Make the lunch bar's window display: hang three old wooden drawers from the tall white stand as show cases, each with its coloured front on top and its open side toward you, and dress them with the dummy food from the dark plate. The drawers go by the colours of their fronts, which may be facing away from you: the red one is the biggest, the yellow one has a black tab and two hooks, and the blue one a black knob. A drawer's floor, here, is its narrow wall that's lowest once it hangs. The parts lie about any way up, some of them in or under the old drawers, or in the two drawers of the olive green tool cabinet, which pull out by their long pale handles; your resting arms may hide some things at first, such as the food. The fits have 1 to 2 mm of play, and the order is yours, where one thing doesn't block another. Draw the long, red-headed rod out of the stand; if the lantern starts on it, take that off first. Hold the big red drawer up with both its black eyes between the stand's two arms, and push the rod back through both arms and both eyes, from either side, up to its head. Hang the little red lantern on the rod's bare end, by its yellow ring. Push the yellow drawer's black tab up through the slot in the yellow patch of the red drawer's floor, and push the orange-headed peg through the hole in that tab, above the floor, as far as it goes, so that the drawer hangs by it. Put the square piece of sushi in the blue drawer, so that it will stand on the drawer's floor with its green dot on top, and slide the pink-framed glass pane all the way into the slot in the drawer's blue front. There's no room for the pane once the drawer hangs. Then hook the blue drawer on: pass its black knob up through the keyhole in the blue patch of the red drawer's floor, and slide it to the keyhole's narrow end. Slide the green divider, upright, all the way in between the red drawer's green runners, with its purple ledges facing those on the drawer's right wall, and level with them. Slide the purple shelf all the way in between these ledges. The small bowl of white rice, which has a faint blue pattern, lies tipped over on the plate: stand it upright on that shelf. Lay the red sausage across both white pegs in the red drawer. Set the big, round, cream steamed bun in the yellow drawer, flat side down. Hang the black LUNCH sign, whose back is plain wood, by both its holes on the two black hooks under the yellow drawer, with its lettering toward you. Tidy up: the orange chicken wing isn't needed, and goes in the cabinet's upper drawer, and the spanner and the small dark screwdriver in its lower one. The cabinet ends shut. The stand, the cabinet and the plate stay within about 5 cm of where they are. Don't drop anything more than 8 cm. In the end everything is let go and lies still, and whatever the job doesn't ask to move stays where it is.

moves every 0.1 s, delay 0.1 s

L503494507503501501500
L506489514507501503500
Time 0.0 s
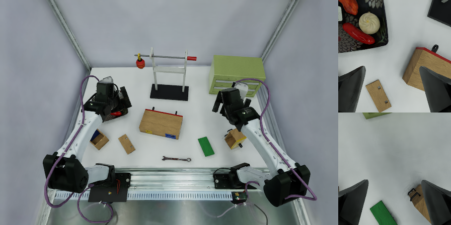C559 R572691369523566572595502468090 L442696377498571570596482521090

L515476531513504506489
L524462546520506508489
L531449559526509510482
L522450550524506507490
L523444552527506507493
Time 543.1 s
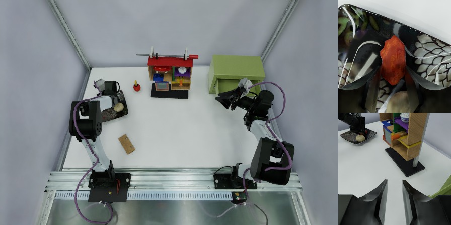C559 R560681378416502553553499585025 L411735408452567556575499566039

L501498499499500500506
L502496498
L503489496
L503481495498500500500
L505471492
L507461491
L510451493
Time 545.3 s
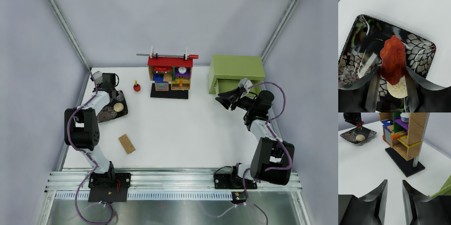C559 R560681378416502553553499585025 L414716405451566557575499566039

L501505499
L501504500
L500504500
L500504500
L500504500
L500504500
L500504500
R492499500503499500500 L505504496497499496500
R484498500505498499500 L510505491495499493500
R470499499507495499512 L516502488493499488500
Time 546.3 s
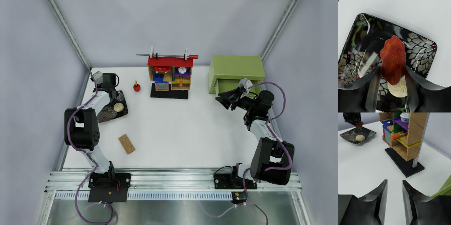C559 R560680378415501553553497585025 L414717404451567556574499567039

R459503497507492500512 L523499486492499484500
R456505497507492500509 L527497485492500481500
R456507499506492501510 L529495484492500480500
R457507500506493501510 L529495483491500480500
R455507500506493501508 L530493483491499480500
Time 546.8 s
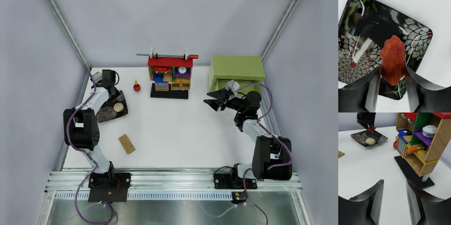C559 R545680375409497541541488590042 L420715401461578549572492569039

R467506500505496501500 L525493486493500483500
R468506501505496501510 L524494485493499483500
R466505501506496500510 L524496484492499482500
R457506500507493500507 L525492484492499481500
R465504501507495500500 L521493487494499484500
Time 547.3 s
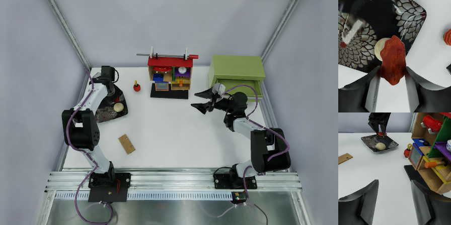C559 R530683373405495530530484594056 L427712398474586544568484571039

R466499504509495500500 L521494486493499483500
R465495505510495501500 L523495485492499483500
R456494504511493501500 L525491485492499481500
R463496503509494501500 L522493488494500484500
R464497503509495501500 L523495486492499482500
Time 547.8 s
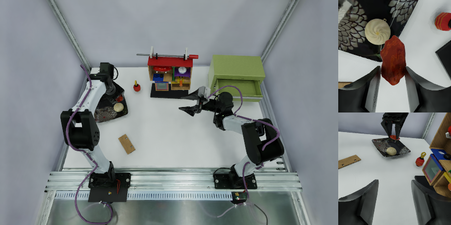C559 R515686370402494517518479596056 L434708396487591540564477573039

R463496504509495501500 L525495484491499481500
R456496502510493501500 L528491484491499479500
R458498501508493500500 L532487483490499475500
R466499502507495500500 L536486480489499472500
R480498505505499501500 L539484479488498470500
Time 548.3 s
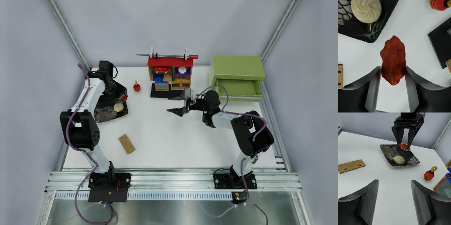C559 R501687369400493505507472596056 L442704393504594534558470576039

R489498506503501501500 L540483478487497469500
R494499506 L541481477486497468500
R496498506 L542479478486498467500
R496498505 L543478478486498466500
R496498505 L543477478487498466500
